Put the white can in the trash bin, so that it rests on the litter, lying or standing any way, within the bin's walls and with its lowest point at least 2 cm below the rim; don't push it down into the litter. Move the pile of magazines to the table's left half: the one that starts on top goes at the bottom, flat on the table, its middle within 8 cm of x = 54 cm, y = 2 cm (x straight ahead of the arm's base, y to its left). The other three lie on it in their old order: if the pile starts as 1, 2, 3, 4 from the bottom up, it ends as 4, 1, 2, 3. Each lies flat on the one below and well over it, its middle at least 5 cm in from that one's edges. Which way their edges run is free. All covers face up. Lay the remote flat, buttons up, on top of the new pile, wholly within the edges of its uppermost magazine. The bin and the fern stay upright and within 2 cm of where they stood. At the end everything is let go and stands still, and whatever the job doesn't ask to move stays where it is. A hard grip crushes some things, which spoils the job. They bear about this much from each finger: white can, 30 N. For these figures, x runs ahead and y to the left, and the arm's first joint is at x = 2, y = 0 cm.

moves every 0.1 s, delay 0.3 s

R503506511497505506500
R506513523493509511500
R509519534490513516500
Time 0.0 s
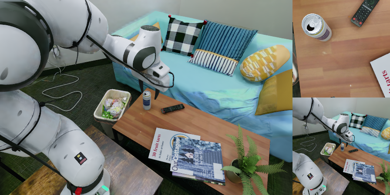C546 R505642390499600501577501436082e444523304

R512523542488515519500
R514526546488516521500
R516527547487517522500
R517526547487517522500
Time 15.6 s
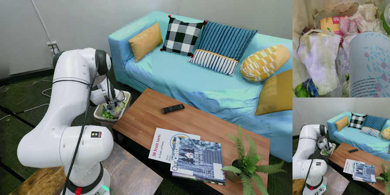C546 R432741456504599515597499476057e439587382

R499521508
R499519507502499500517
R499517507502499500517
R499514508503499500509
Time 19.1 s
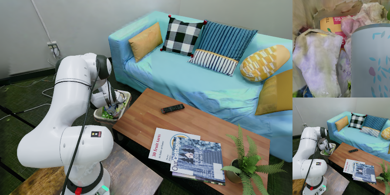C546 R431745458504598518597500477073e438592382

R501416489
R511427484497504501500
R521437481497506502500
R533456479497509502500
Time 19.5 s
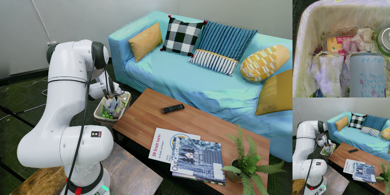C546 R432724461505598519597500476073e439575378

R540470478497510503500
R541481480498511503500
R542487482498512503500
R541489484498512503500
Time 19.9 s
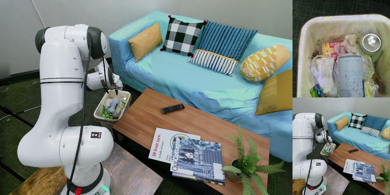C546 R438706457505599516595500469073e442560370

R541489485499512503500
R530491490499509502500
R531490490499509502500
R533490490499510503500
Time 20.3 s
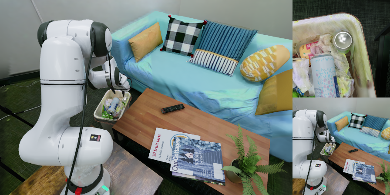C546 R452702450506599513591500458073e448554367

R539489489499512503500
R532491493500509502500
R533490493500510502500
R534490492499510502500
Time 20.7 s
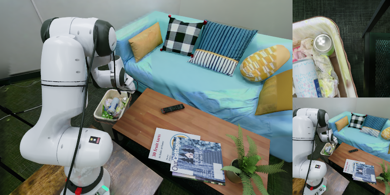C546 R463700446505599511585501448073e453552364

R539490490499512503500
R532491493500509502500
R535490493500510502500
R536490492499510502500
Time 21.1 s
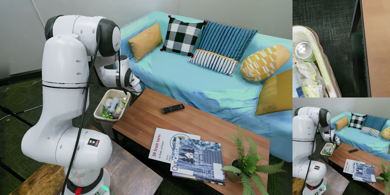C546 R473699442505599509579501439073e457550362

R540489491499512502500
R533490494500509502500
R536490494500509502500
R538491493500510502500
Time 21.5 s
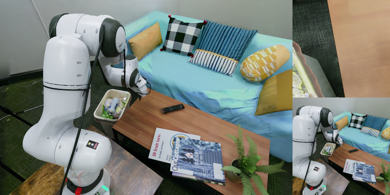C546 R484697438504600507572502430073e461548359

R543490491499512502500
R535491495500509501500
R538491495500510501500
R541491496499511501500
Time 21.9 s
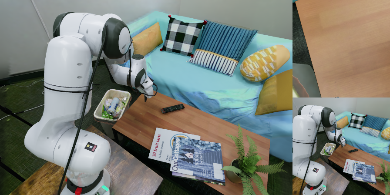C546 R495695434503600505564502423073e465547357

R547490494499512501500
R541491498499510501500
R542491497500510501500
R544491497499511501500
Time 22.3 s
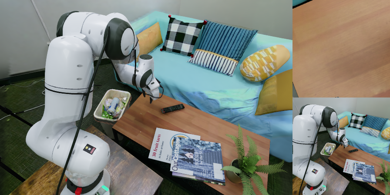C546 R505693429502600503555502417073e468546355

R547491495499511501500
R541492498499510500500
R538494499500509500500
R533495501500508500500
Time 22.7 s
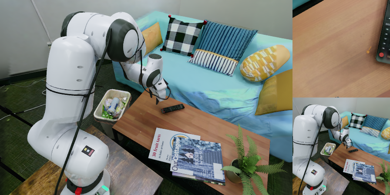C546 R515691425501600502546501411073e471546353

R531496501500508500500
R529497502500507500500
R527498503500506500500
R524499504500505500500
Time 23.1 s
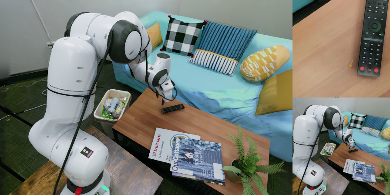C546 R524689422500600501538501408073e474546352

R522500505500505500500
R521501505500505500500
R521501505500505500500
R522502505499504499500
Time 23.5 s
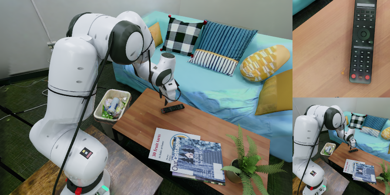C546 R529688421499600500534501406073e475546351

R520503506499504499500
R517503507500503499500
R515504508
R514505508
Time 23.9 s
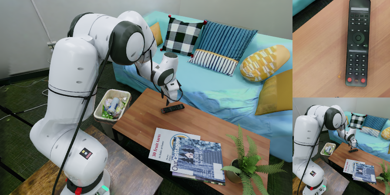C546 R531687420499600500532500405073e476546350

R514505509
R513505509
R512505508
R508504506
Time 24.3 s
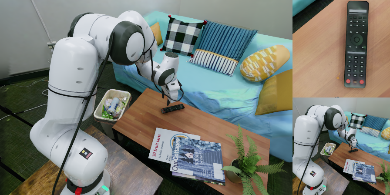C546 R532687419499600500531500405073e476546350

R504503504
R501501502
hold
R498498500
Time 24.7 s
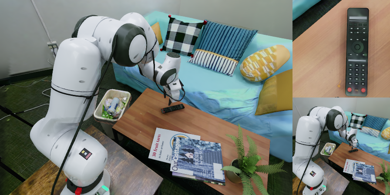C546 R535688421499600500529500404073e478548352

R498498499
R498498498
R499498498
R500498497
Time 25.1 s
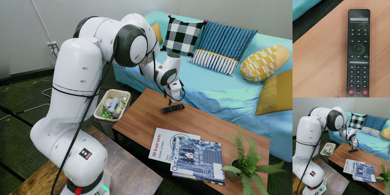C546 R536688422499600500529500404073e478549352

R500498497
R499498498
R499498498
R498498499
R498498499
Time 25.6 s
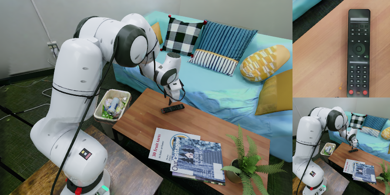C546 R536688422499600500529500404073e478549352

R498498498
R499498498
R499498498
R499499498
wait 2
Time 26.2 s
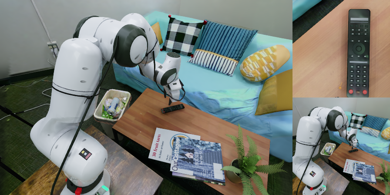C546 R536688422500600500529500404073e478549352

hold
hold
hold
R509512505
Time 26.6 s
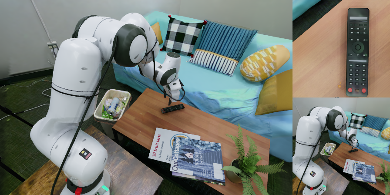C546 R535688421499600500529500404073e478549352

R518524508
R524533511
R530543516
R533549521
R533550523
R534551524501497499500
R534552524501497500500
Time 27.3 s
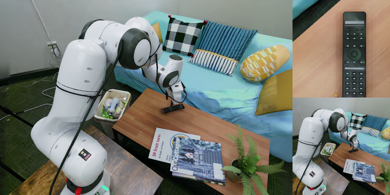C546 R540693421499600499527499404073e481553354

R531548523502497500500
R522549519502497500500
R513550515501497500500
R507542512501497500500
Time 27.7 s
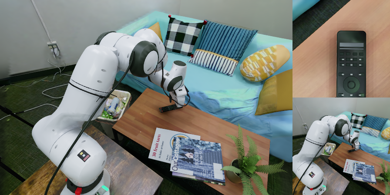C546 R547704425500600498527499404073e487564359

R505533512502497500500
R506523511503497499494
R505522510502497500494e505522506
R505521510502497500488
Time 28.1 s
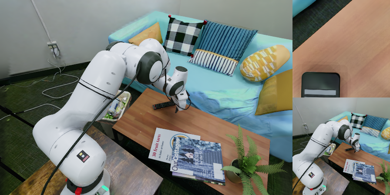C546 R550714426499600498528498404073e491573362

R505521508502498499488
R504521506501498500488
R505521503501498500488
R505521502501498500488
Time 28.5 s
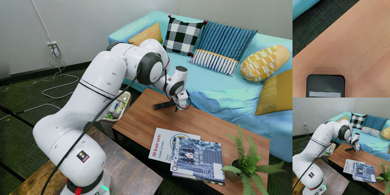C546 R550714428499600499528499404060e491573362

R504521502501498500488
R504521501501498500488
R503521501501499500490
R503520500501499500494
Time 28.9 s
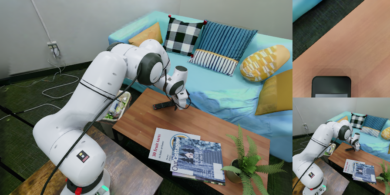C546 R551714429499600499529499404042e491574363

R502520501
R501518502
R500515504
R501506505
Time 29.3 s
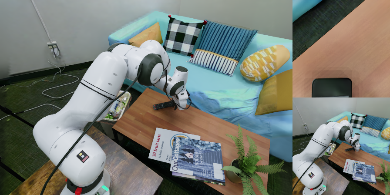C546 R551715428499600499529499404030e491575363

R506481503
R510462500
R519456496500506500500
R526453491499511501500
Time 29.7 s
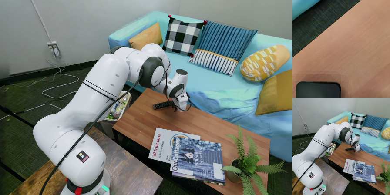C546 R552719428499600500530500405029e492578363

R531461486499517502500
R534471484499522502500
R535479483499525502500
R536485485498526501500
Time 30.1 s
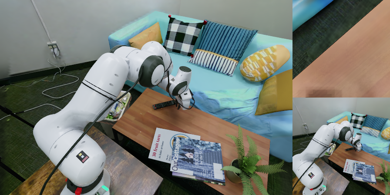C546 R558713429501600501525501403029e493576362

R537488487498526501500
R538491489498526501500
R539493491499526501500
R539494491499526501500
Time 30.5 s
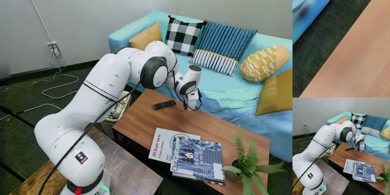C546 R570709423501600501503501400029e496577360

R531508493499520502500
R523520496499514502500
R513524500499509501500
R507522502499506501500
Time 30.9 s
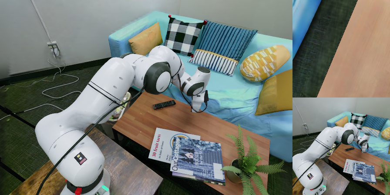C546 R581710420501600501480501402029e499583360

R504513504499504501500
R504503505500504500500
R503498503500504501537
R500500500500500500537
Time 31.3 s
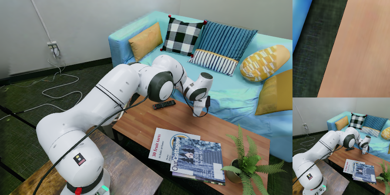C546 R585719418500600500473500404029e502592359

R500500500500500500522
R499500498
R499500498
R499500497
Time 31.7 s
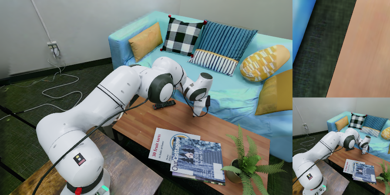C546 R586719420501600501473501404063e502594360

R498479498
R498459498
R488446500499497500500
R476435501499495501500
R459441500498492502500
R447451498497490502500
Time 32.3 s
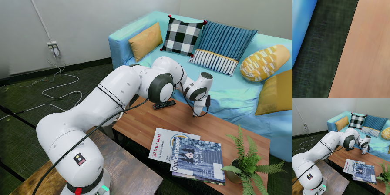C546 R587718421502600502473502404065e502592360

R443462495497489502500
R441468494497489501500
R441470494497488500500
R444469494497488500500
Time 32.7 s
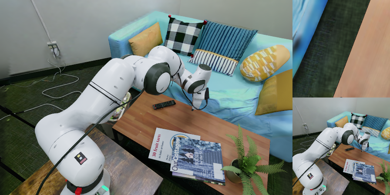C546 R580706425501600503481503402065e498582360

R443468495498488500500
R443467495498488500500
R445467495499488500500
R445467495499488500500
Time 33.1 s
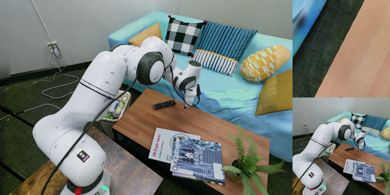C546 R566703427501600501492501400065e491573362

R445468495499488500500
R446469494499488500500
R446469495499488500505
R447469495499488500505
